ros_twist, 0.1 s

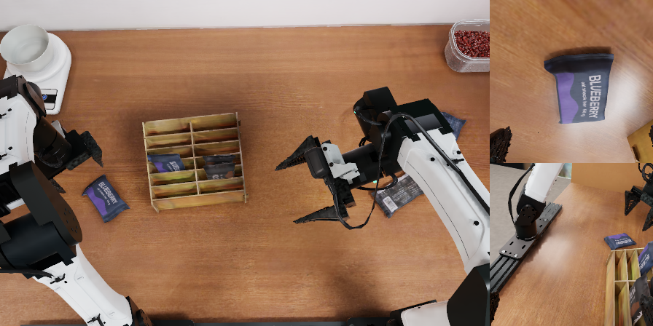R 218 -32 256, -25 92 -31, 96 29 6, 86. L 317 386 86, -16 -15 -98, 61 -79 2, 86. Camera 15 35 901, 37 1 -93, -1 -100 -2

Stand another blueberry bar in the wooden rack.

right_twist: {linear: {x: 0.000, y: 0.000, z: 0.000}, angular: {x: 0.00, y: 0.00, z: 0.00}}
right_gripper: {position: 0.087}
left_twist: {linear: {x: 0.007, y: 0.014, z: -0.040}, angular: {x: -0.03, y: 0.10, z: 0.02}}
left_gripper: {position: 0.087}
